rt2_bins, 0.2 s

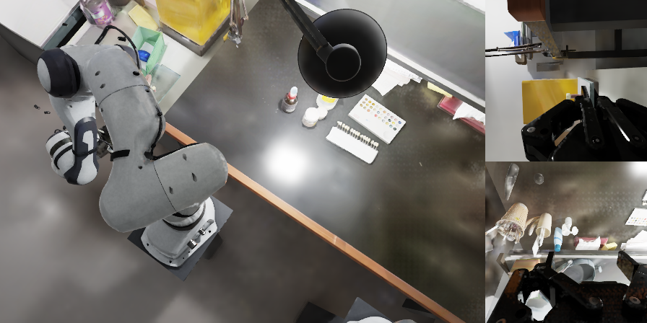R 349 -358 578, 48 -1 -88, 0 100 -1, 87. L 200 662 98, 96 -27 1, 1 2 -100, 6. Camera -41 91 1206, 24 17 -96, 57 -82 0

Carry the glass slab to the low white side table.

0 128 128 128 128 128 128 1 128 130 124 129 128 130 255
